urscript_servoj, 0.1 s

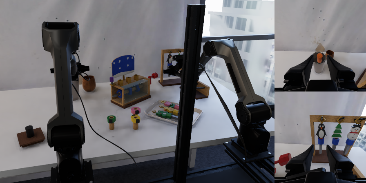R joints -2 135 -79 3 -46 -2, 622 -249 127, 99 4 -10, 4 -100 1, 39. L joints -4 105 -50 -2 -41 -2, 508 304 200, 98 4 -19, 4 -100 -1, 42. Camera -578 232 528, 90 -20 -40, -22 -98 0
servoj([-0.0371, 2.3547, -1.3732, 0.0608, -0.8006, -0.0416]) # right
rq_move(156) # right
servoj([-0.0631, 1.8367, -0.8792, -0.0386, -0.7112, -0.0398]) # left
rq_move(147) # left

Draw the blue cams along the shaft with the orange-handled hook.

rq_move(155) # right
servoj([-0.0542, 1.8997, -0.9591, -0.0265, -0.6676, -0.0460]) # left
rq_move(146) # left
